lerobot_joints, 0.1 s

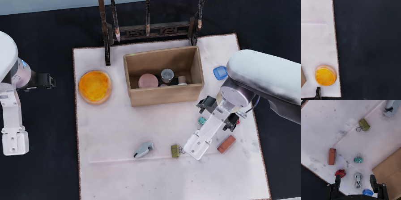R joints 106 31 -123 -89 15 1 61, 442 -122 123, 4 6 -100, 63 77 7, 63. L joints -107 50 113 -82 24 -50 -56, 513 297 198, 22 0 -97, -5 100 -1, 44. Camera 170 48 999, 35 -1 -94, -4 -100 0
{"right_j1.pos": 105.5, "right_j2.pos": 31.3, "right_j3.pos": -122.5, "right_j4.pos": -89.0, "right_j5.pos": 15.4, "right_j6.pos": 1.2, "right_j7.pos": 61.2, "right_grip.pos": 91, "left_j1.pos": -107.2, "left_j2.pos": 49.6, "left_j3.pos": 113.3, "left_j4.pos": -82.3, "left_j5.pos": 24.1, "left_j6.pos": -49.9, "left_j7.pos": -56.1, "left_grip.pos": 63}

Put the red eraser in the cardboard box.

{"right_j1.pos": 104.7, "right_j2.pos": 33.4, "right_j3.pos": -124.2, "right_j4.pos": -92.3, "right_j5.pos": 15.1, "right_j6.pos": 5.8, "right_j7.pos": 60.3, "right_grip.pos": 92, "left_j1.pos": -107.2, "left_j2.pos": 49.6, "left_j3.pos": 113.3, "left_j4.pos": -82.3, "left_j5.pos": 24.1, "left_j6.pos": -49.9, "left_j7.pos": -56.1, "left_grip.pos": 63}
